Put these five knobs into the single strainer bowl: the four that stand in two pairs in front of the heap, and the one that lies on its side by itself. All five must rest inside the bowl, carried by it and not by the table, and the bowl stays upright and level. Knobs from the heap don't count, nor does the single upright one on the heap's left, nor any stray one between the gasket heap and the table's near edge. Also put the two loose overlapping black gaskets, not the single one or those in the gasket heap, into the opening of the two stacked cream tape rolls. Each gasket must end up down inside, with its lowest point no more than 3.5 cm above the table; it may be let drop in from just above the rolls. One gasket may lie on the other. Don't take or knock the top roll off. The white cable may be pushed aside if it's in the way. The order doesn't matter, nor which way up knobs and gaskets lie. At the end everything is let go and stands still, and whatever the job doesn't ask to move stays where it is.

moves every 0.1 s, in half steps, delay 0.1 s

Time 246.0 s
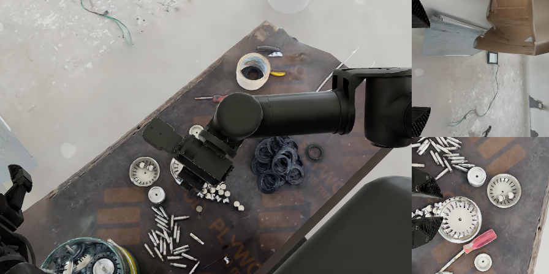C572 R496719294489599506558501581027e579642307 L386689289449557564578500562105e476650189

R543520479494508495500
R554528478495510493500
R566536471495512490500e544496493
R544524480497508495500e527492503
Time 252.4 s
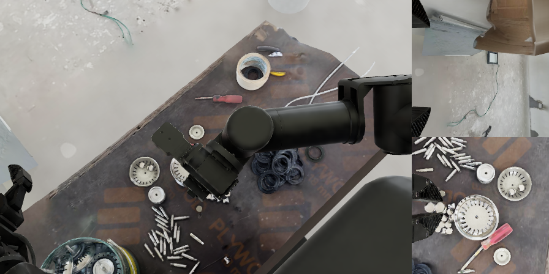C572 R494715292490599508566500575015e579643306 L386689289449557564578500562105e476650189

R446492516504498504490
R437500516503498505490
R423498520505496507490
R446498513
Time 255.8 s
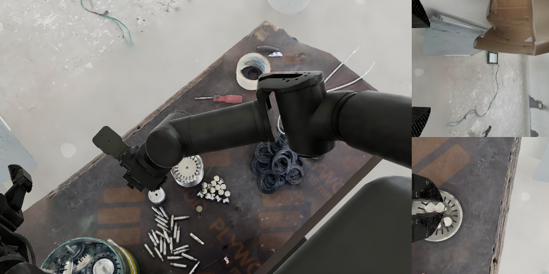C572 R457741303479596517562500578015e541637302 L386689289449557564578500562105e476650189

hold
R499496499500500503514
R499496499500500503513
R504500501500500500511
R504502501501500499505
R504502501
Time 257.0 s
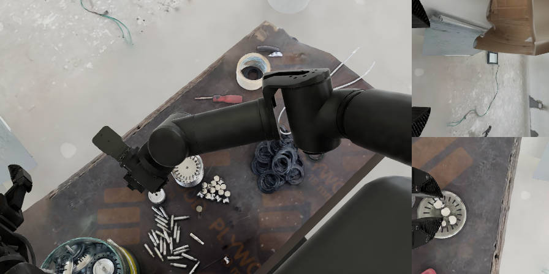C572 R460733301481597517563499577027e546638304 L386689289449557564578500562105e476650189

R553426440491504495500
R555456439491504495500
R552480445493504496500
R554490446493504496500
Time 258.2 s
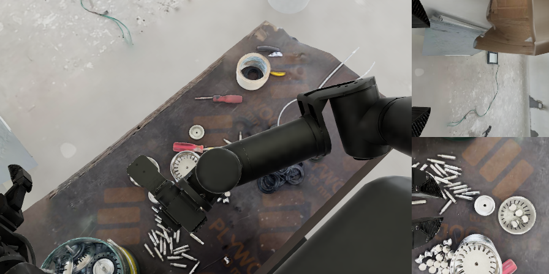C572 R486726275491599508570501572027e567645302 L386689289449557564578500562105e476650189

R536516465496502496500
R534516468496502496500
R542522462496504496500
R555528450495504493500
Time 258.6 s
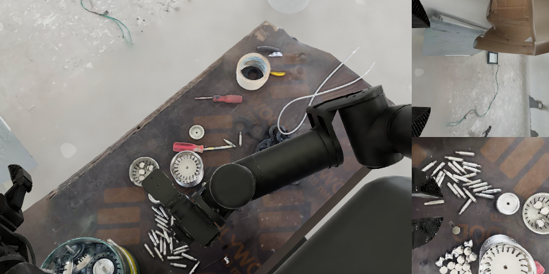C572 R494730267494600505571501570027e572647299 L386689289449557564578500562105e476650189

R536518468496502496500
R535518467496502496500
R542522462496504496500e518502492
R551526452494504495500e521504489
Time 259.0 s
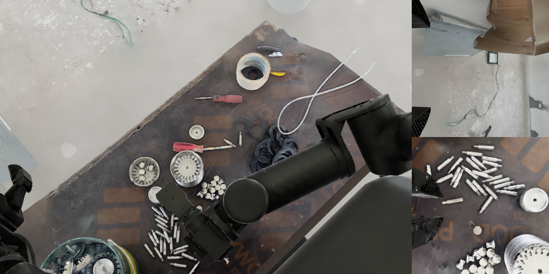C572 R501734259497600502573501568027e576648296 L386689289449557564578500562105e476650189

R535518470497502495500
R527518476
R523520477
R525520474
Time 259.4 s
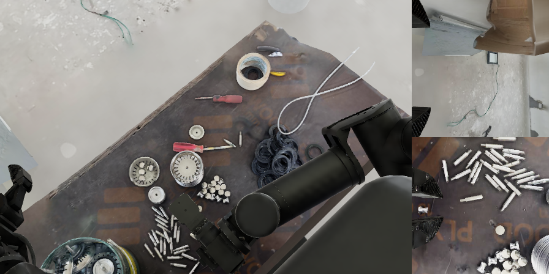C572 R507738254499600501574500568027e579648294 L386689289449557564578500562105e476650189

R520516480499502499500
R515512484
R512510487
R511508488
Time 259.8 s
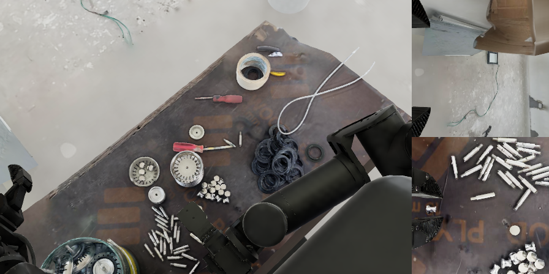C572 R511740251499600501574500567027e581649292 L386689289449557564578500562105e476650189

R509508490
R511508488499500499500
R511508488
R507506493
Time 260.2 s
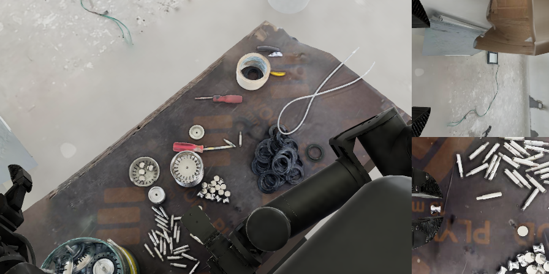C572 R512742249500600500574500567027e582649291 L386689289449557564578500562105e476650189

R503504497
Re493498507
hold
hold
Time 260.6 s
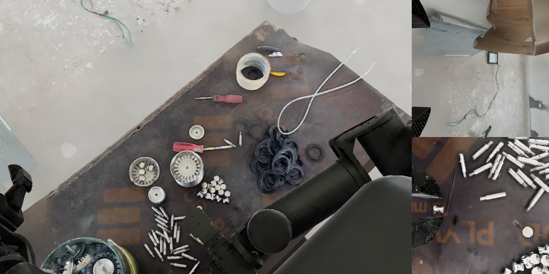C572 R513742248500600500574500567027e581649291 L386689289449557564578500562105e476650189

hold
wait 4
R503508500
R506514500
R507516501
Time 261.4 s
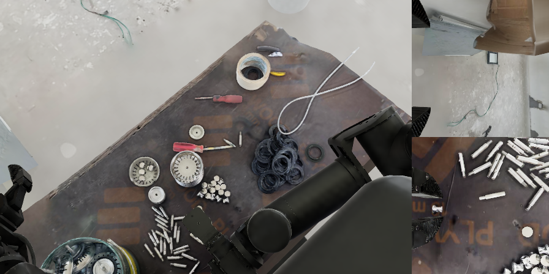C572 R513743249500600500574500567027e581649292 L386689289449557564578500562105e476650189

R506514500
R504514498
R503514497
R501512496
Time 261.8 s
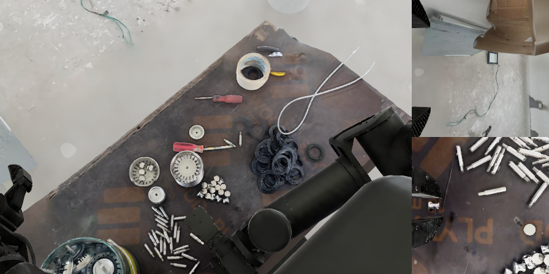C572 R514747250500600500574500567027e581649291 L386689289449557564578500562105e476650189

R500506494499500499472
R500502494499500499472
R497498495499500501482
R497498497500500500486
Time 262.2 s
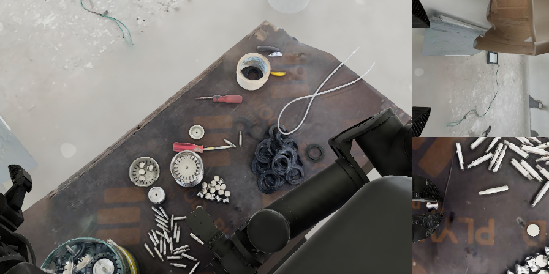C572 R514747249500600500575500567015e581649291 L386689289449557564578500562105e476650189

R499498499500500500486
R497500497500500500486
hold
R497498497
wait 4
R485458511502496504490
R472418526503492505490
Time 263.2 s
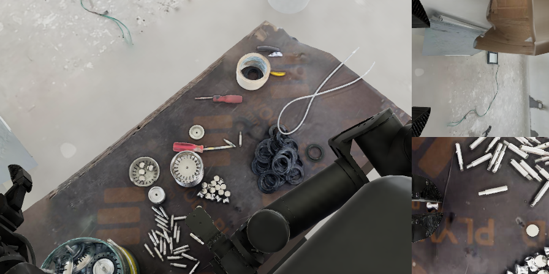C572 R514745250500600501574499568015e580649293 L386689289449557564578500562105e476650189

R449416548505486510490
R436430563505482512490
R439452566506486511490
R444466563508488509490
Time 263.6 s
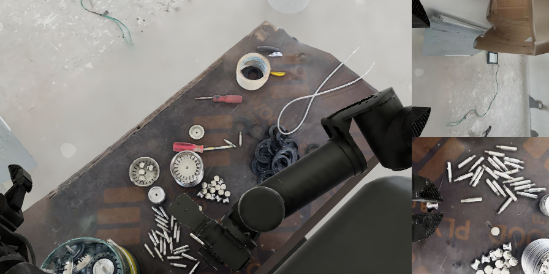C572 R503730260493600503566502575015e578646301 L386689289449557564578500562105e476650189

R451474555506488508490
R448478555505488507490
R449482557505488507490
R447484560506490508490
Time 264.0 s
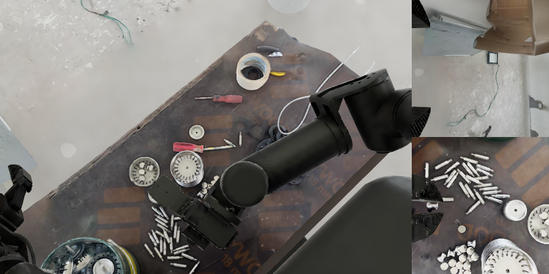C572 R493726270488599505559503581015e572642307 L386689289449557564578500562105e476650189

R450484560506490508490
R450484560506488505490
R450484560506488505490
R465488536503494505490
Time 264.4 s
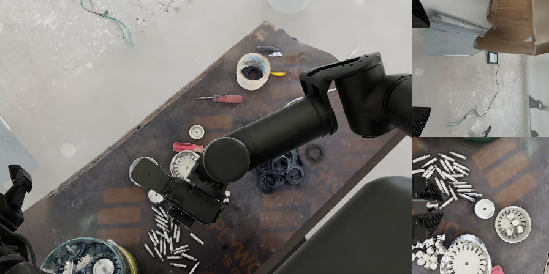C572 R483723281483598507551503586015e566639312 L386689289449557564578500562105e476650189

R467490534503494505490
R460492542505490507490
R448488558507490507490
R448496555506488505490
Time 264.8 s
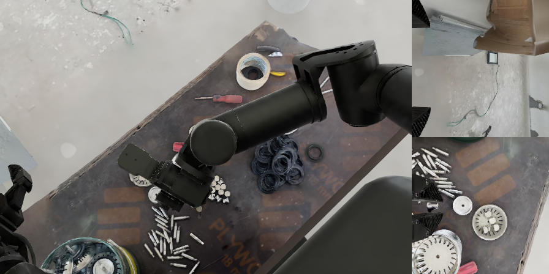C572 R475721289478597508546503589015e561635316 L386689289449557564578500562105e476650189

R447506557506488508490
R449512557506488508490
R459530549506488505490
R463544542506490505490
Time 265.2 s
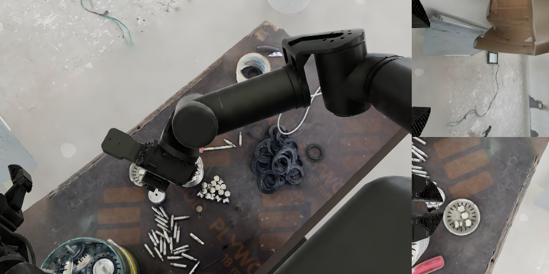C572 R464724300471595509538502593015e555632318 L386689289449557564578500562105e476650189

R472548534504490504490
R483530522503494503490
R490528515e489508485
R492534506501498501490
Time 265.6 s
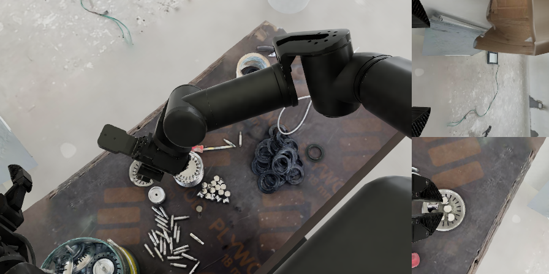C572 R460731305468594511533501594015e550631316 L386689289449557564578500562105e476650189

R500536500
R500530503
R499524501
R499518501500498500490
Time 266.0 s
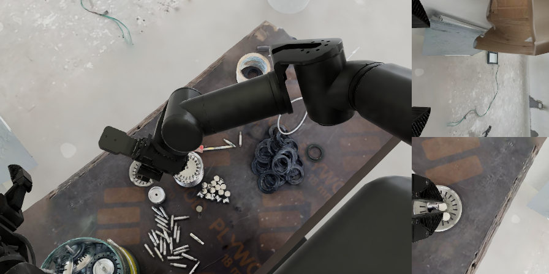C572 R459737306468594510533501595015e548632314 L386689289449557564578500562105e476650189

R499516501
R497516503
R496514502
R497514503
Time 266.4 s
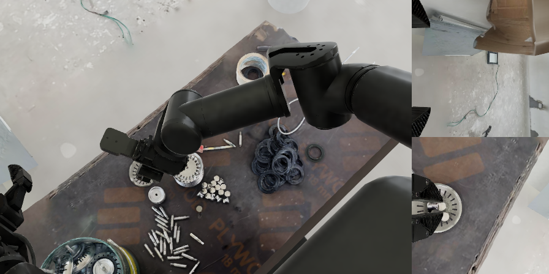C572 R459740306468594510532501595015e547633312 L386689289449557564578500562105e476650189

R497508503
hold
hold
hold
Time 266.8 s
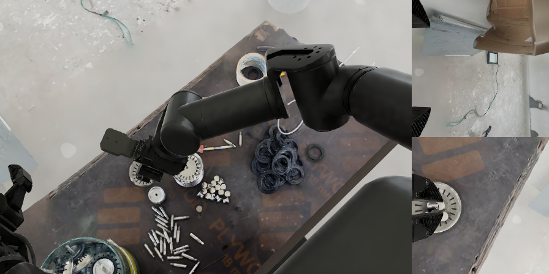C572 R459741306468594510532501595015e546633312 L386689289449557564578500562105e476650189

hold
R500498500501498501514
R500496500501500501514
R501498501500500500511
R503502500500500500505
R504502501
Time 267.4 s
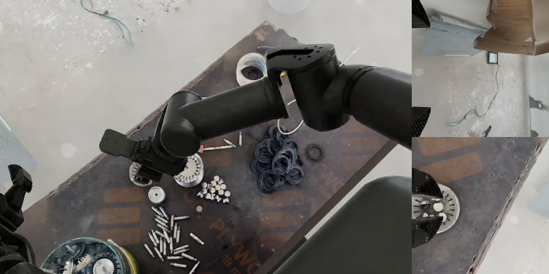C572 R458740306467594510531501595026e546633312 L386689289449557564578500562105e476650189

R504502501
R504502501
R504502501
R504502501
R504502501
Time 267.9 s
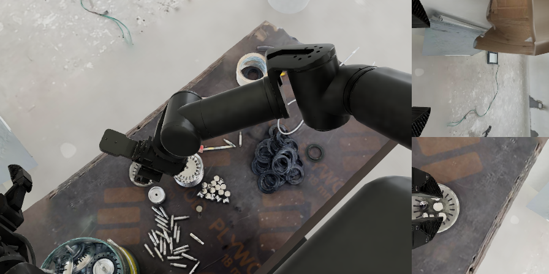C572 R458740306467594510531500595027e546633312 L386689289449557564578500562105e476650189

hold
hold
hold
R511456497500500500516
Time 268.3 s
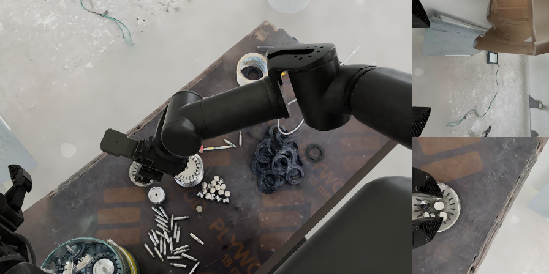C572 R458740306467594510531500595027e548632314 L386689289449557564578500562105e476650189

R519410493500500500516
R515388492499500501518
R512384492499498501511
R503430497500498503506
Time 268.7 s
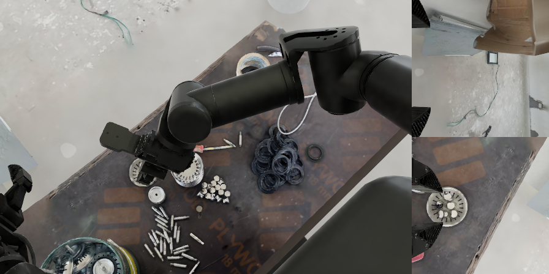C572 R464721304469595510532500595047e554630319 L386689289449557564578500562105e476650189

R493474502e510502501
Re505508494
R498500496
R498498496
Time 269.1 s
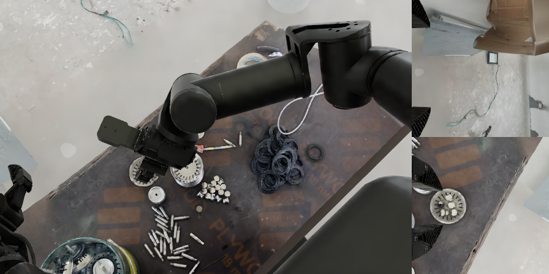C572 R464718305468594511531500595048e557630320 L386689289449557564578500562105e476650189

R497498497
hold
hold
hold
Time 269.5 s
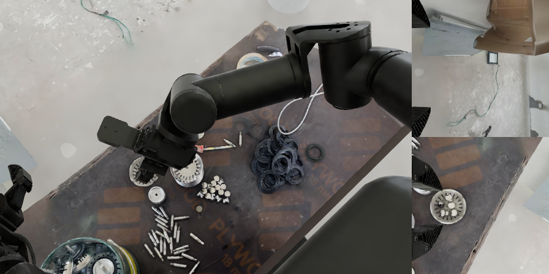C572 R464718305468594511531500595048e557630320 L386689289449557564578500562105e476650189

hold
hold
hold
hold
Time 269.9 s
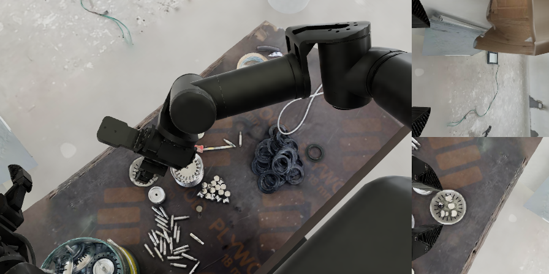C572 R463718305468594510531500595048e557630320 L386689289449557564578500562105e476650189

hold
hold
hold
hold
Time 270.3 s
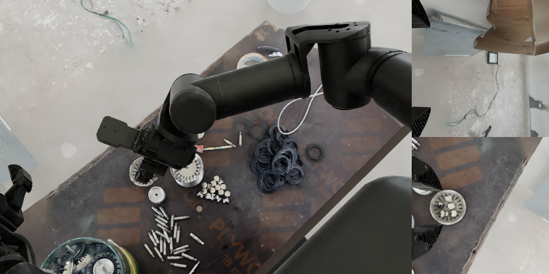C572 R463718305468594510531500595048e557630320 L386689289449557564578500562105e476650189

done
